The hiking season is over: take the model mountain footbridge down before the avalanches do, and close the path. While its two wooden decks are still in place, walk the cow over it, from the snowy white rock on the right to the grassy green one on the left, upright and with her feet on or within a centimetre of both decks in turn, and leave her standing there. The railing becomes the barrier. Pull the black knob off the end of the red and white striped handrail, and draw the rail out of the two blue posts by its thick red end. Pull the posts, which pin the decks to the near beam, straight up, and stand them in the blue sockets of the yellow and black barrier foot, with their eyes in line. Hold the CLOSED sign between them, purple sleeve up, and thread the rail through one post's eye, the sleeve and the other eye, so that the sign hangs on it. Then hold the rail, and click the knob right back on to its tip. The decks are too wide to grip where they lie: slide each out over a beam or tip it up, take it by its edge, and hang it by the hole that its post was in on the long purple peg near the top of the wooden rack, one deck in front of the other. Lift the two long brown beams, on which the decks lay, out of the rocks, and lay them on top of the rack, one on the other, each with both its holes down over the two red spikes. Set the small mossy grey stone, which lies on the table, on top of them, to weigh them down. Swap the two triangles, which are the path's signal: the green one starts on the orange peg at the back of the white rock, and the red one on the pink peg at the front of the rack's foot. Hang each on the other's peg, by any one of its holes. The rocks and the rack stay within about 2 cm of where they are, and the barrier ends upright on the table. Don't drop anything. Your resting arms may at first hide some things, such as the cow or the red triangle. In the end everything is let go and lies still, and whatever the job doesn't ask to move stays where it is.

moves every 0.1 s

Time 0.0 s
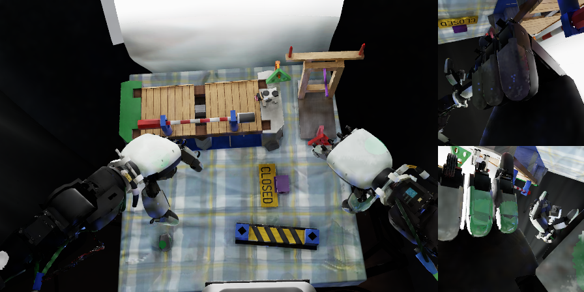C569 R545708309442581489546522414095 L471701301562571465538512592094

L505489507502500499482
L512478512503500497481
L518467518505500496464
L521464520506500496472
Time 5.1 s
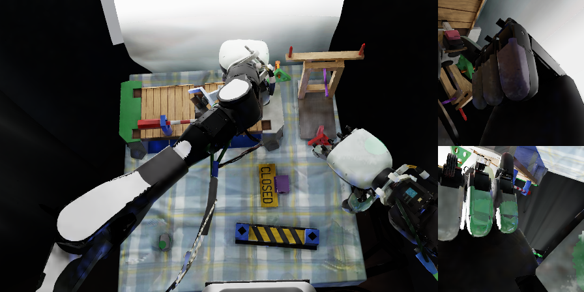C569 R545708309442581489546522414095 L509702353543590495492510599019

L455499507500507500490
L456499503500504499490
L457499500
L456500499
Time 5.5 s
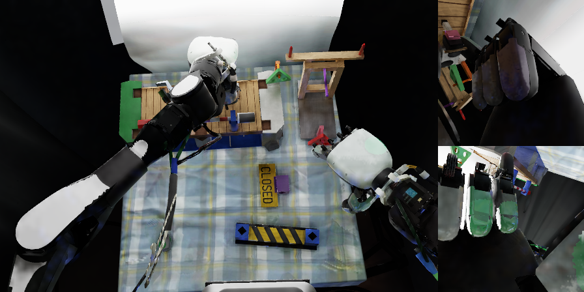C569 R545708309442581489546522414095 L492702355543590491500510600019

L456500498
L456500498
L456500498
L456500498
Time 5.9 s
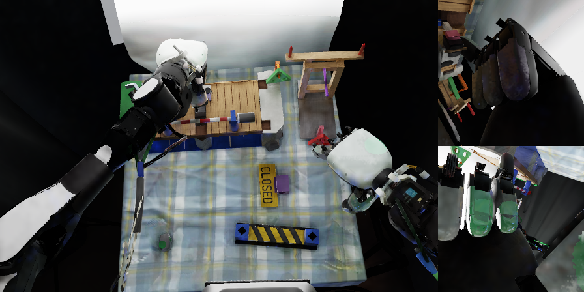C569 R545708309442581489546522414095 L478702355543590491500510600019

L456500498
L456499498
L457499497
L457499497
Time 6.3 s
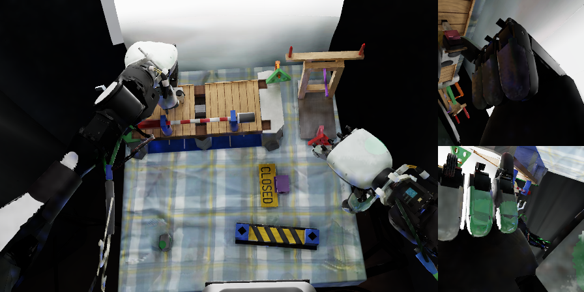C569 R545708309442581489546522414095 L465702354543590491500510599019

L458500495
L460500495
L462500494
L467499494
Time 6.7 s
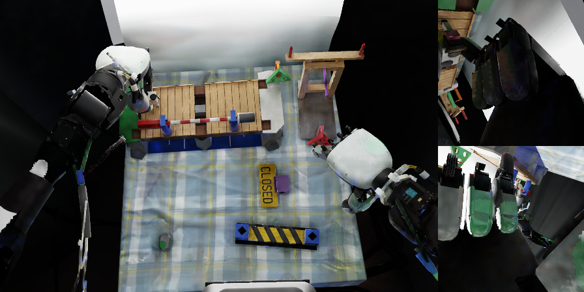C569 R545708309442581489546522414095 L449702352543590491500510599019

L475499495
L480499496
L484500496
L486500497
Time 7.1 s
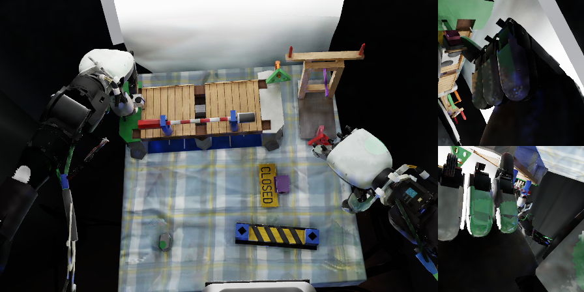C569 R545708309442581489546522414095 L442702351543590491500510599019

L487500497
L489500498
L490500498
L492500498
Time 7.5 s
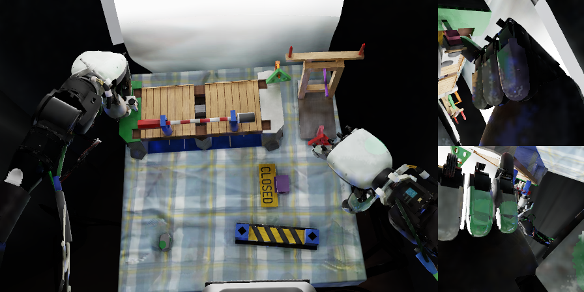C569 R545708309442581489546522414095 L440702350543590491500510599019

L496501499
L499503500
L501504500
L500504500
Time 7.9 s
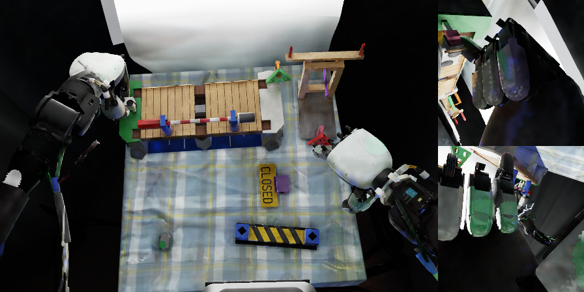C569 R545708309442581489546522414095 L438703350544590491499510599019

L500503500500500501524
L501502500500500501524
L501502499500500500517
L501501499500500500511
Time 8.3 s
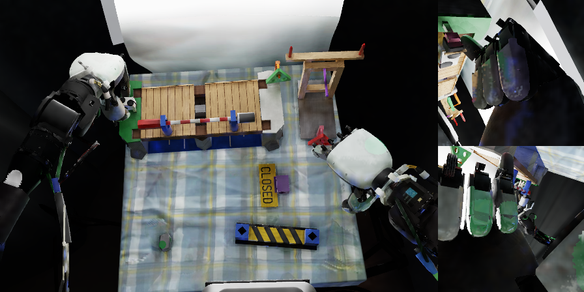C569 R545708309442581489546522414095 L438703350543590492499510600030

L500501499500500500507
L501500500500500500505
hold
hold
hold
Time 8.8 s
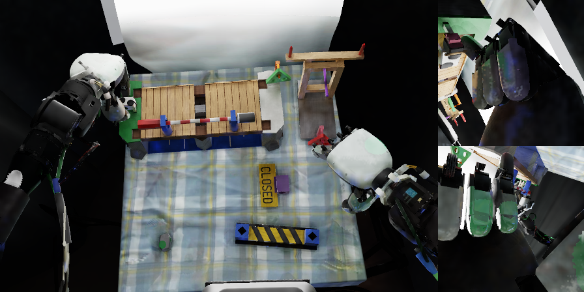C569 R545708309442581489546522414095 L438703350543590492499510600033

hold
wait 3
R489492508498499501491
R478484515496498502491
R466474525495500501481 L500488500
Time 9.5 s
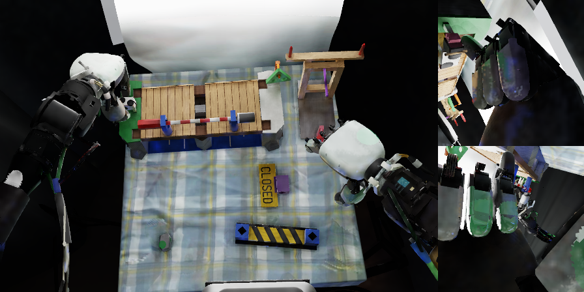C569 R540705313441579485547518414087 L438703350542590491499510599033

R460471530494502500484 L500475500
R455469531494504498477 L506463497502500499506
R454469530494506495484 L508458492502499498506
R452473528495511493478 L516470482503498498510
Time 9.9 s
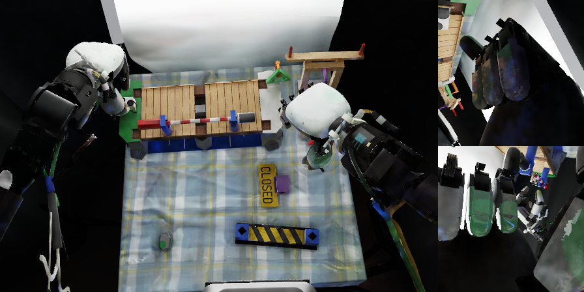C569 R525693324442580482539508408061 L442690348543590494498508600035

R451475529498515490484 L521481476505497499510
R452488527499517488489 L523498471504499501508
R452499523497517487500 L522508472502500502506
R461508515497514489500 L516512478500501503505
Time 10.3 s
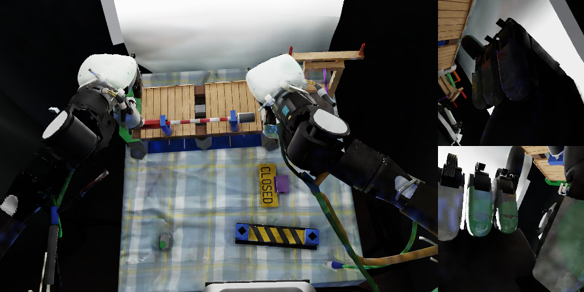C569 R513689335451587492518501402048 L449688341544590501495502600039

R468510510499511492500 L511511483500501503500
R479509506500508494500 L506507489
R488508504500507496500 L503506491
R493504502500504498500 L500503496
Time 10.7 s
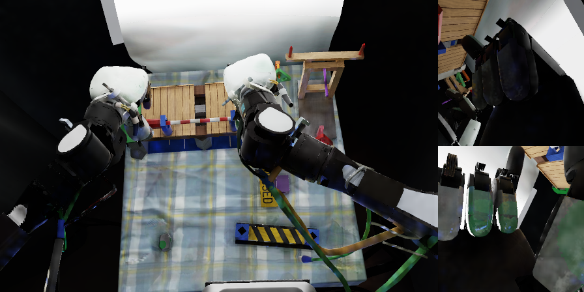C569 R503692338457590497505499400048 L454691336542591500497501600040

R497501501 L498502498
L497501499
L497500499
L497500500
L497500500
L498500500
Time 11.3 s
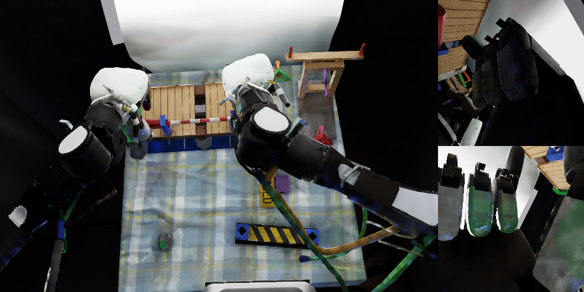C569 R503692338458591497504499400048 L453691335542591500496501600040

hold
hold
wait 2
R501507501 L500508500
R502513501 L500515501
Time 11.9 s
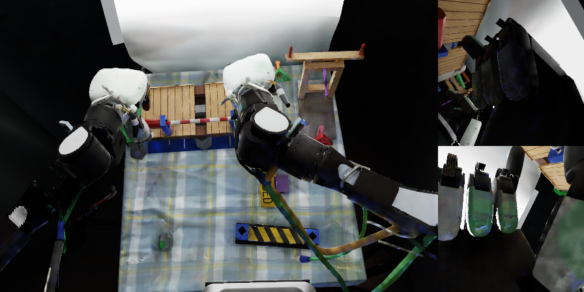C569 R503693338458591498504499400048 L453693335542591501496501600040

R502515500 L500518499500501500500
R499513499 L501516499
R499509500 L501512499
R499508500 L501510500
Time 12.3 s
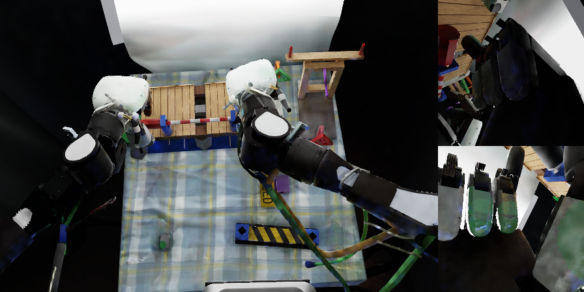C569 R504698338458591498503499400048 L452698335542591501496501600040

R499505499500499500460 L502505501500500501460
R499502499500499500460 L502503500500500500460
R499500499500500500468 L503501500500501500474
R499500500500500500486 L503501500500501500486
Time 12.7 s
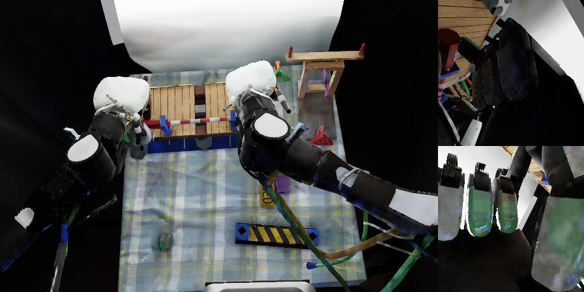C569 R504699338458591498504499400017 L452699335542591501496500600018

R498500500500500500486 L502500500500500500486
R498500499500499501486 L502500500500501500486
L503500500
L502500500
L502500500
L502500500
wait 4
R502499500 L498499500
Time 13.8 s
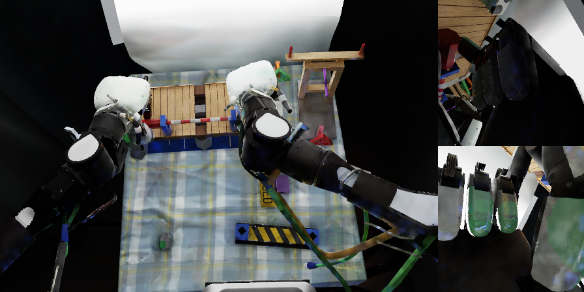C569 R504699338458591498504499400017 L453699335542591502496500600018

R505497500 L495498500
R510498501 L493499500
R513500501 L492500500
R516501501 L492500500
